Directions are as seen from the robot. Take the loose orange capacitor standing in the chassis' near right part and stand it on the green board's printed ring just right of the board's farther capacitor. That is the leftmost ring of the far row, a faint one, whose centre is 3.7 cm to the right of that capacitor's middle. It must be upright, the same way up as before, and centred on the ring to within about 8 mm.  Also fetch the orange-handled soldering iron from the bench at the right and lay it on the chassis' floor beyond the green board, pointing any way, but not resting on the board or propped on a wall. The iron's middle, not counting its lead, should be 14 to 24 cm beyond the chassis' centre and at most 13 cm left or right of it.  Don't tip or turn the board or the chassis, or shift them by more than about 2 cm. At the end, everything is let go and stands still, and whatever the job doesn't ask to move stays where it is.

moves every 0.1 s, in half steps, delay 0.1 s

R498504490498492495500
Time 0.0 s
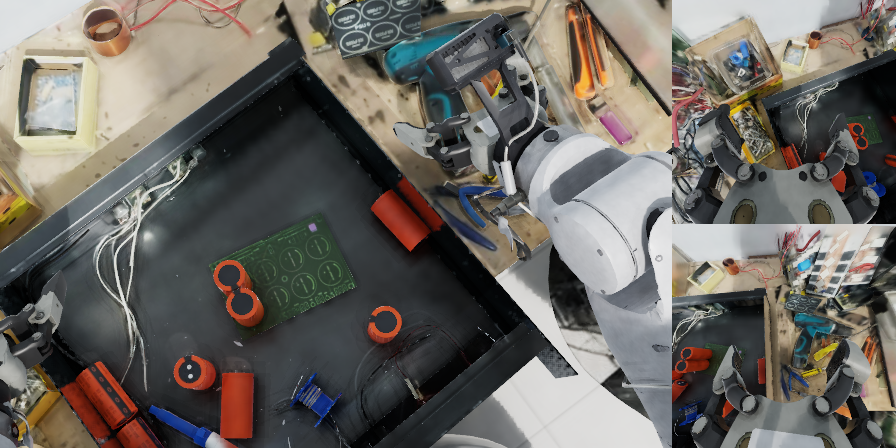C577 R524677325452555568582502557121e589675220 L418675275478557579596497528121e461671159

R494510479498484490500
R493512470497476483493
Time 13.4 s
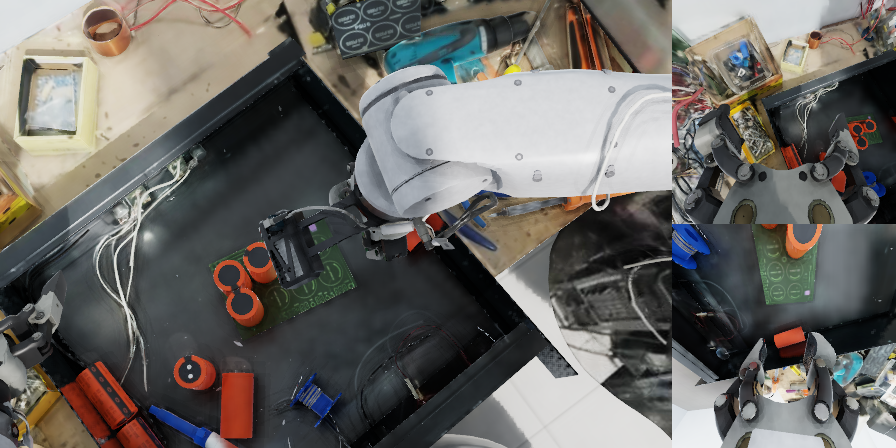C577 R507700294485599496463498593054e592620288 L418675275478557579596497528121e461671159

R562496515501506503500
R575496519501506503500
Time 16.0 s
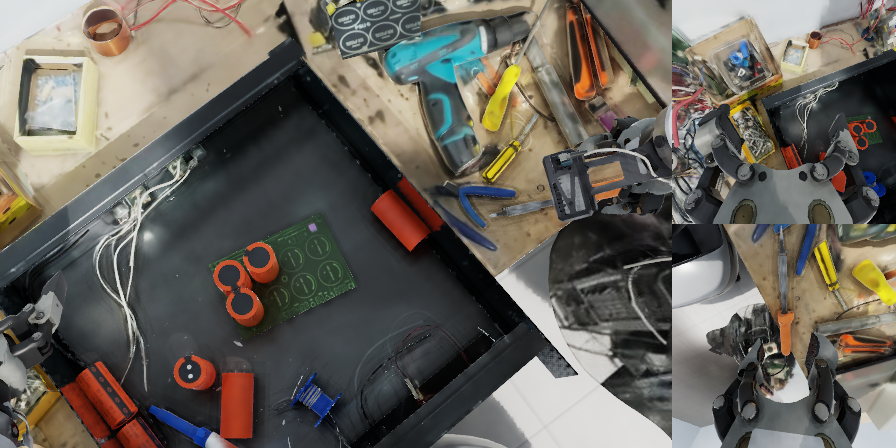C577 R574711310479598501479494598059e636611259 L418675275478557579596497528121e461671159

R514508503
R516508503500504500500
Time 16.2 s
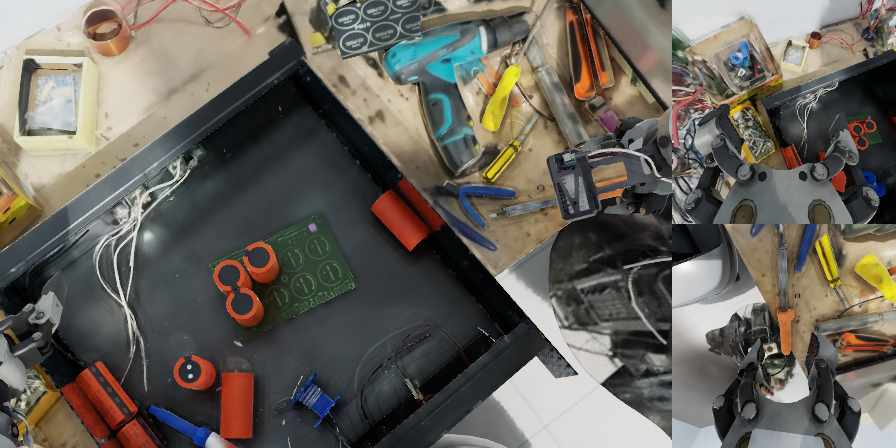C577 R576712310478598502480494598059e636611259 L418675275478557579596497528121e461671159

R515508501
R516508503
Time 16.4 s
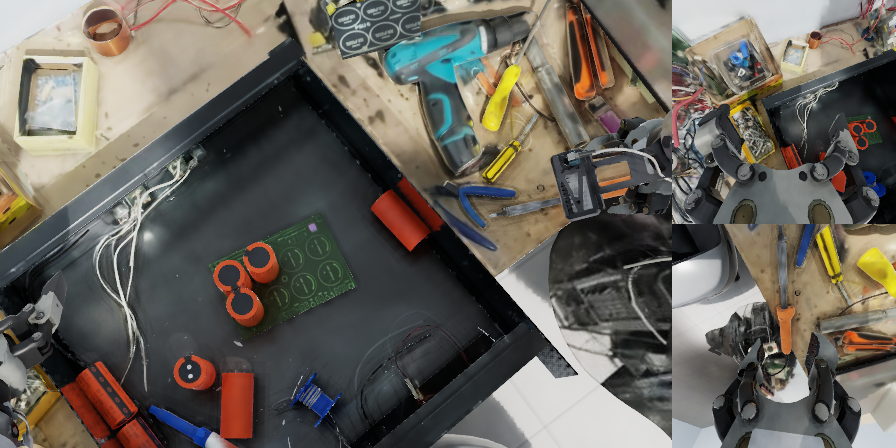C577 R577713310478598502481494598059e636611259 L418675275478557579596497528121e461671159

R516508503
R513506502
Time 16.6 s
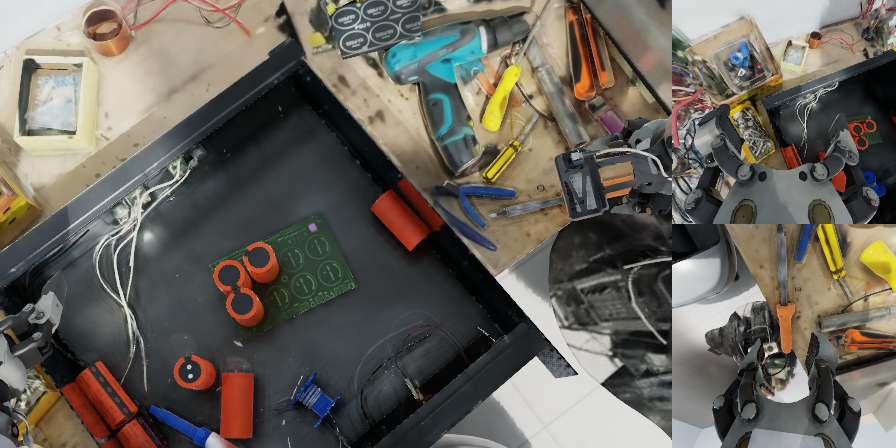C577 R578714310478598502481494598059e636611258 L418675275478557579596497528121e461671159

R506504501
hold
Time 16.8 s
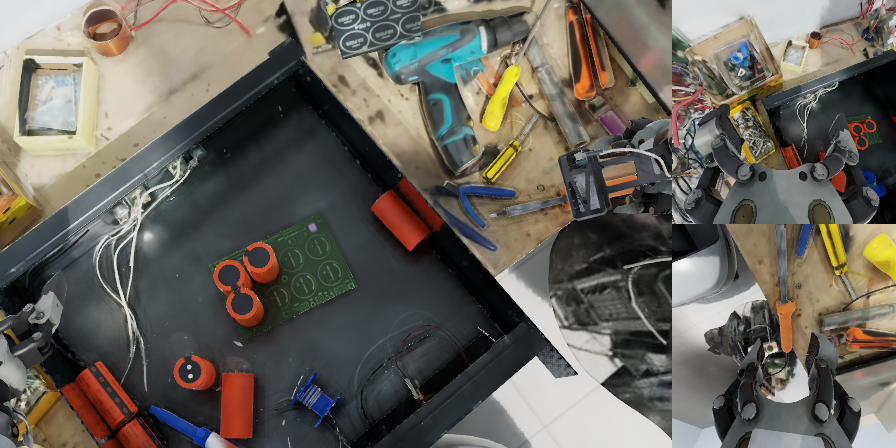C577 R579714311478598502481494598059e636611258 L418675275478557579596497528121e461671159

hold
hold
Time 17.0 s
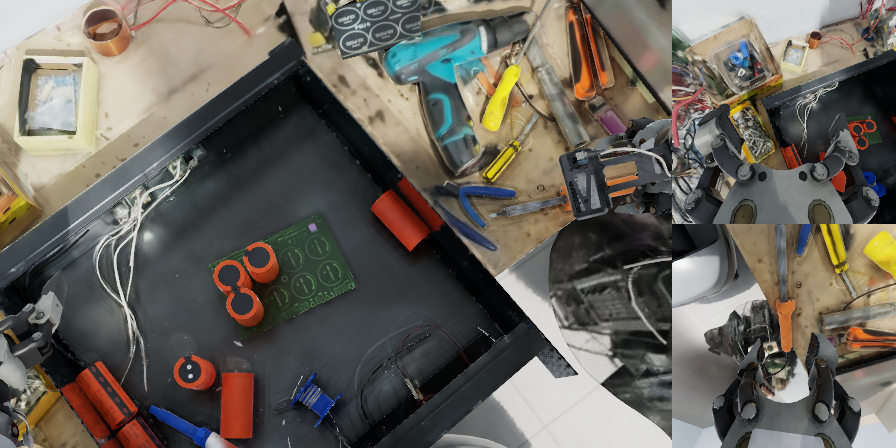C577 R579714311478598502481494598059e636611258 L418675275478557579596497528121e461671159

hold
R502518501502500501492
R501534503502498501492
R503536499498498499494
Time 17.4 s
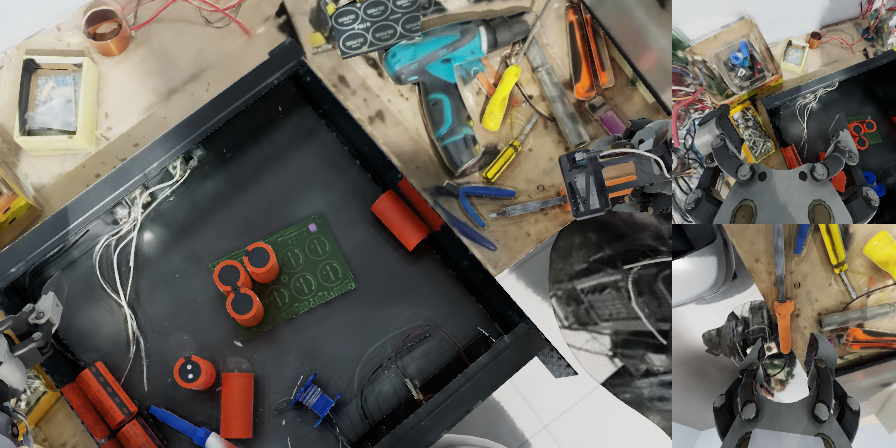C577 R579717311478597503481493598055e636611259 L418675275478557579596497528121e461671159

R500528500
R499522502500498500491
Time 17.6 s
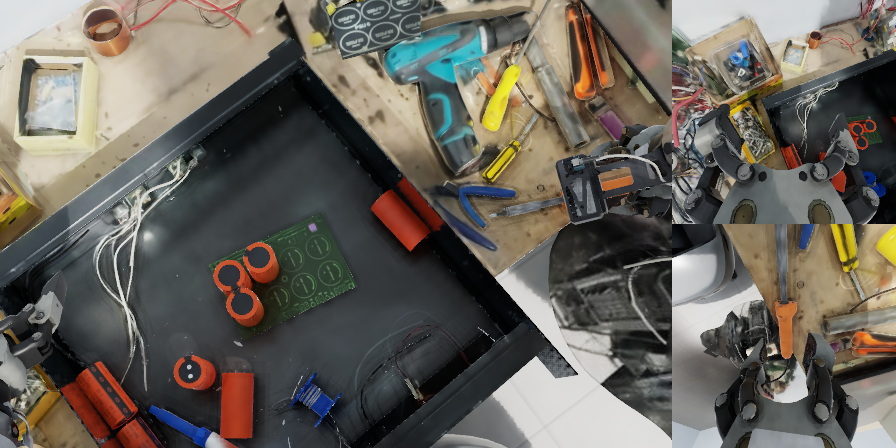C577 R580721311478598502480494598052e635612261 L418675275478557579596497528121e461671159

R499518502500498500492
R499516502501500498495
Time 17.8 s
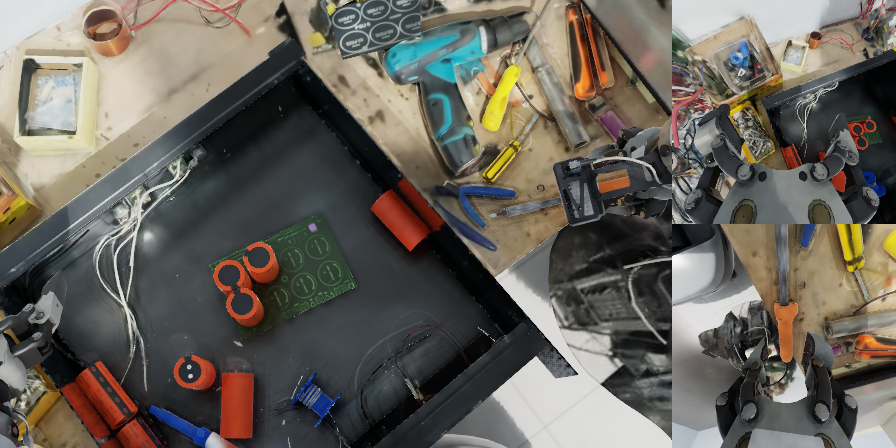C577 R580722311478598502480494598045e634613261 L418675275478557579596497528121e461671159

R499516502
R500516500
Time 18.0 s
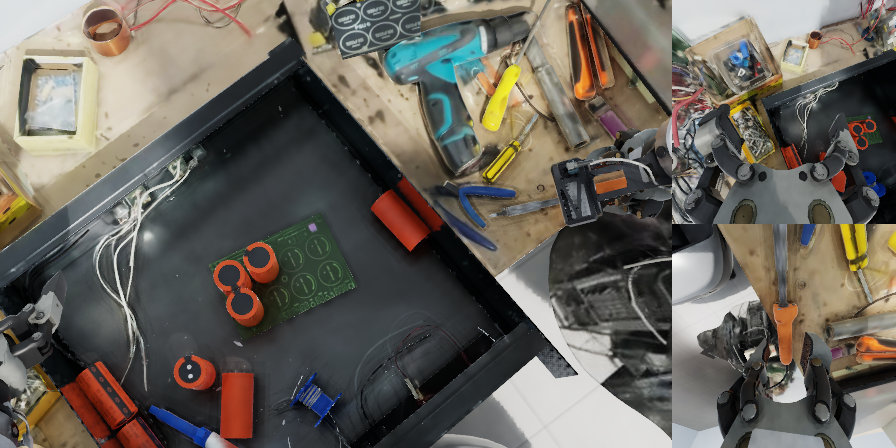C577 R579724311478598502480493598044e633614262 L418675275478557579596497528121e461671159

R502514501
R500510500
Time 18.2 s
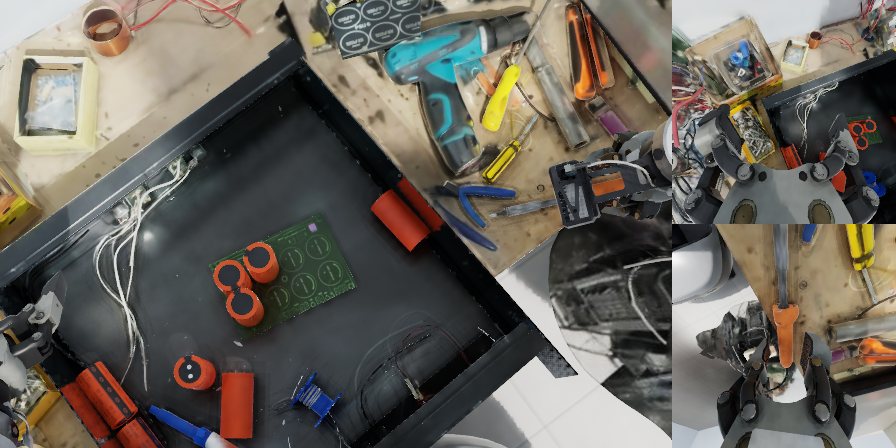C577 R580725312479598502480493598044e633614263 L418675275478557579596497528121e461671159

R500506500
hold
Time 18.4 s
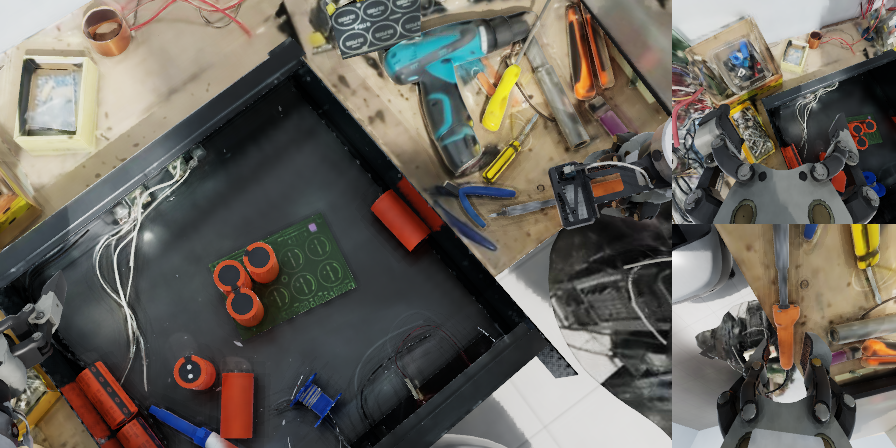C577 R580726311479598502480493598044e633614263 L418675275478557579596497528121e461671159

hold
hold
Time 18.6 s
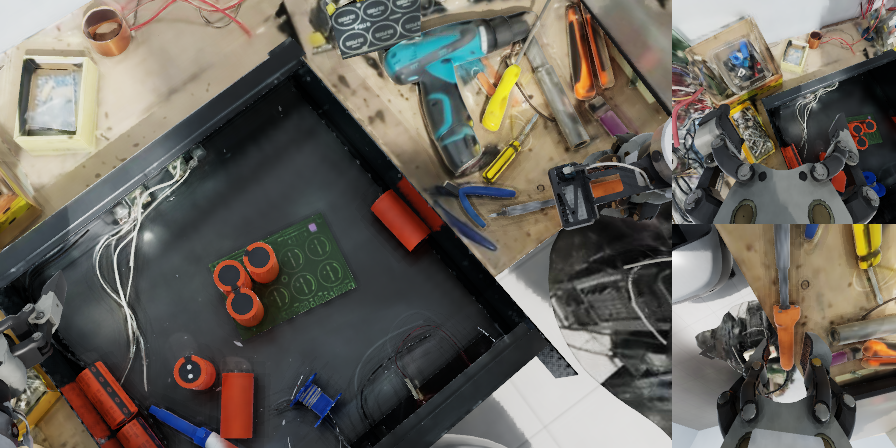C577 R580726311479598502480493598044e633614263 L418675275478557579596497528121e461671159

hold
R499498502500498500460
R499498502500498500460
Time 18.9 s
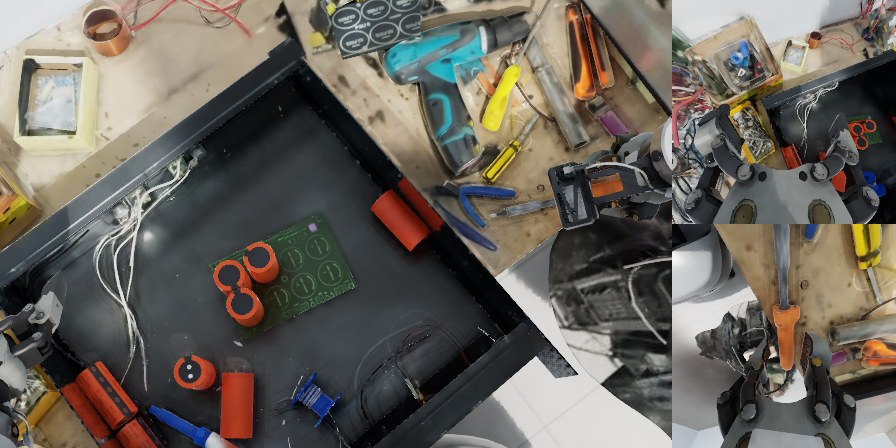C577 R580726311479598502479493598038e633614263 L418675275478557579596497528121e461671159

R499498502499500502469
R499498502499500502481
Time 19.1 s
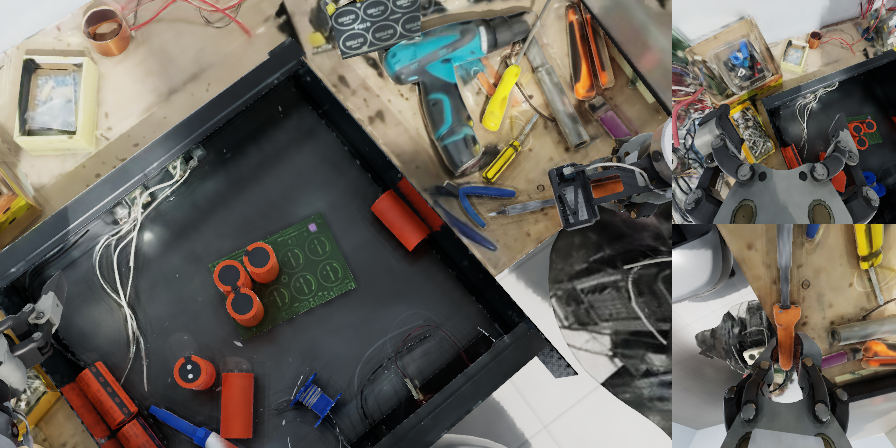C577 R580726311478598502479494598020e633614263 L418675275478557579596497528121e461671159

R499498502500500500481
R499500502500500500481
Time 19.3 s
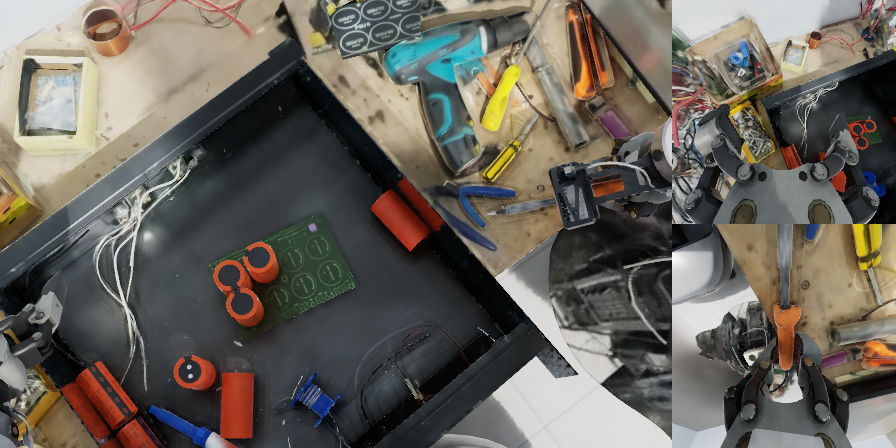C577 R580726311478598502479494598020e633614263 L418675275478557579596497528121e461671159

R499478502
R499456502
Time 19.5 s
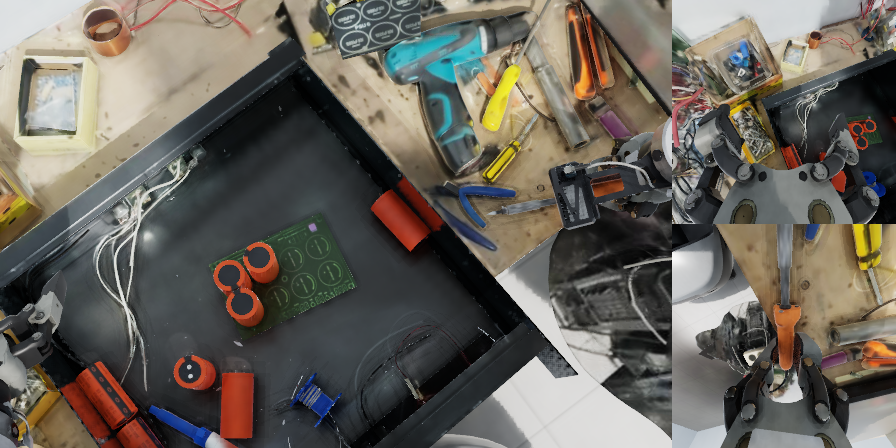C577 R580726311479598501479494598020e633614263 L418675275478557579596497528121e461671159

R497424505
R498406508
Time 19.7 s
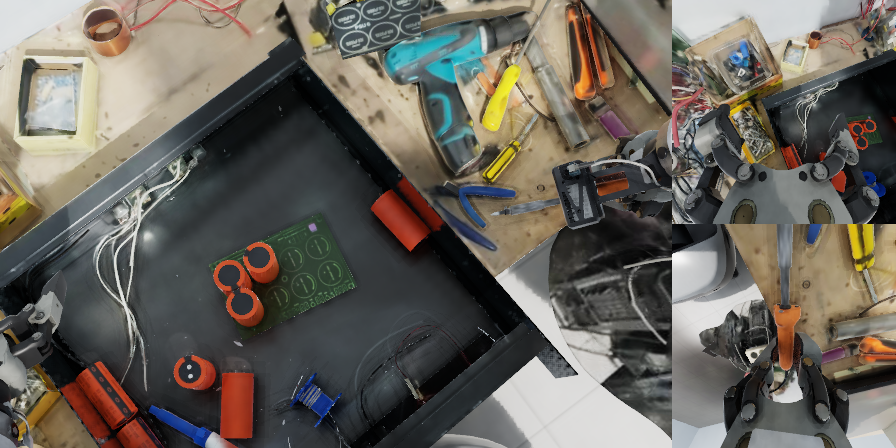C577 R580721310479598500479495598020e634613261 L418675275478557579596497528121e461671159

R497402510
R497406512
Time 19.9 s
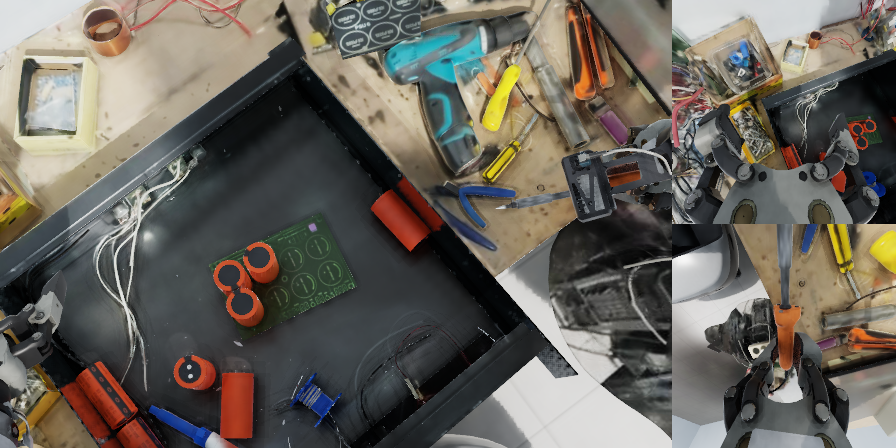C577 R580712310479598500479496598020e637610258 L418675275478557579596497528121e461671159

R497426510
R497446510
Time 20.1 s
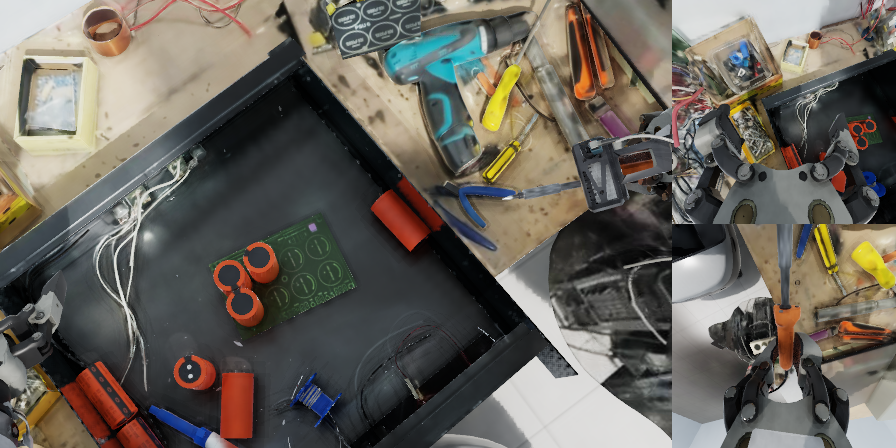C577 R580702311479598501479495598020e639609255 L418675275478557579596497528121e461671159

R500472504
R498486504
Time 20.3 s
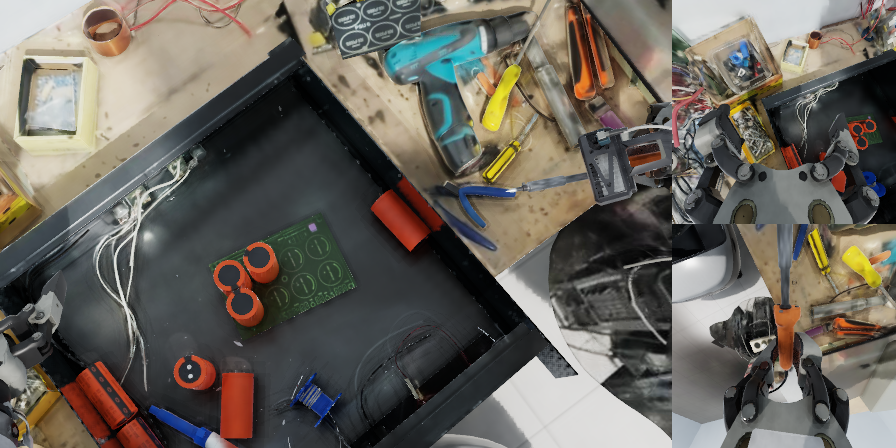C577 R580700311479598501479495598020e639608254 L418675275478557579596497528121e461671159

R499494502
R498494504
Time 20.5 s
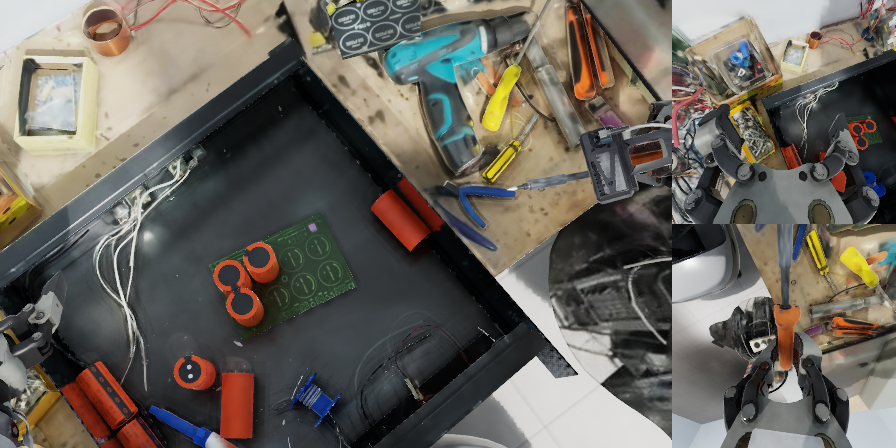C577 R580700311479598501479494598020e639608254 L418675275478557579596497528121e461671159

R498494504
R498494504
R498494504
R498494504
hold
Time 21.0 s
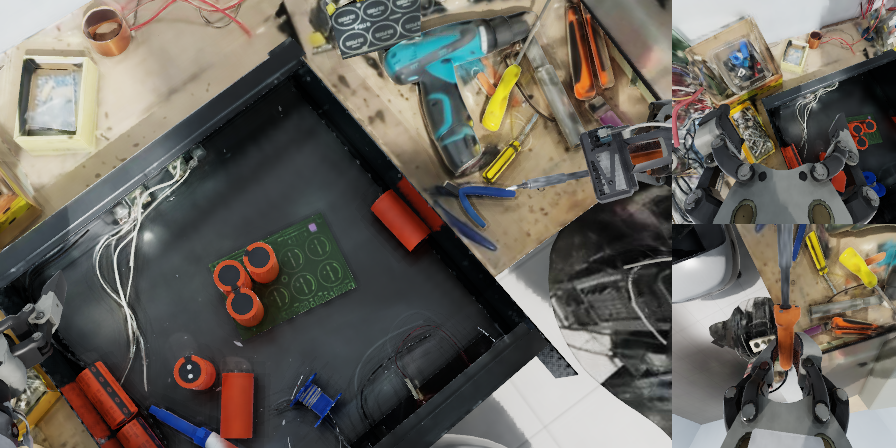C577 R580699311478598501479494598020e639608254 L418675275478557579596497528121e461671159

hold
hold
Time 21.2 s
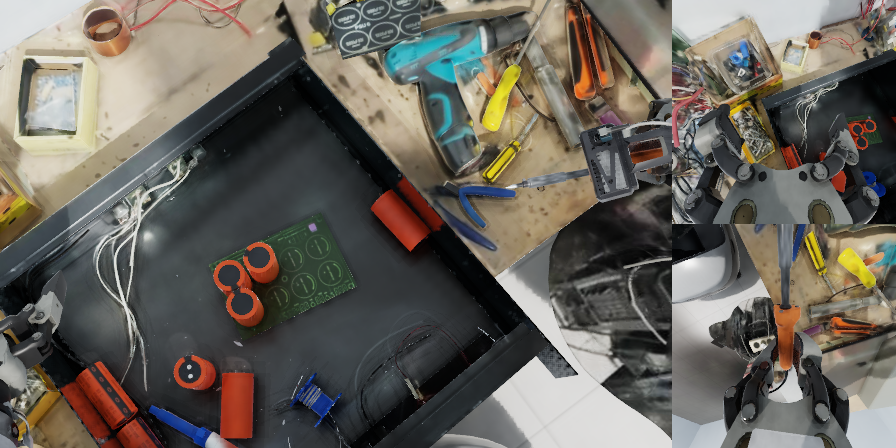C577 R580699312478598501479494598020e639608254 L418675275478557579596497528121e461671159

hold
R474500498500498500490
R447500499500494500490
R425500499502490501490
